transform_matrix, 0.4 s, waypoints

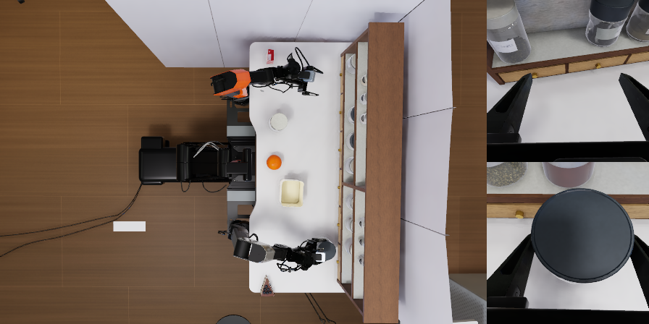R 398 -387 113, 86 0 -51, 1 -100 1, 86. L 338 351 201, 92 -15 -36, -16 -99 0, 92. Camera 10 55 2001, 1 -3 -100, 100 2 1
right matrix: 0.509 0.009 0.861 0.398 0.010 -1.000 0.004 -0.387 0.861 0.007 -0.509 0.113; gripper: 0.086
left matrix: 0.353 -0.165 0.921 0.338 -0.058 -0.986 -0.154 0.351 0.934 0.001 -0.358 0.201; gripper: 0.092

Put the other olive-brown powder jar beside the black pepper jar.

right matrix: 0.494 0.009 0.870 0.397 0.013 -1.000 0.003 -0.234 0.870 0.010 -0.494 0.127; gripper: 0.071
left matrix: 0.353 -0.165 0.921 0.338 -0.058 -0.986 -0.154 0.351 0.934 0.001 -0.357 0.201; gripper: 0.094
